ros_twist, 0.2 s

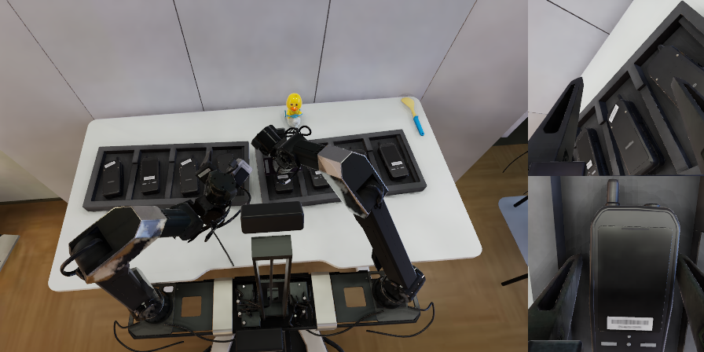R 366 -48 32, 42 3 -91, 8 -100 0, 70. L 323 124 144, 95 -2 -31, -26 -59 -76, 71. Camera -161 11 890, 50 -1 -86, -5 -100 -2

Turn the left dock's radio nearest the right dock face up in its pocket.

right_twist: {linear: {x: 0.002, y: 0.002, z: 0.005}, angular: {x: 0.01, y: 0.00, z: 0.01}}
right_gripper: {position: 0.071}
left_twist: {linear: {x: 0.000, y: 0.000, z: 0.000}, angular: {x: 0.00, y: 0.00, z: 0.00}}
left_gripper: {position: 0.072}
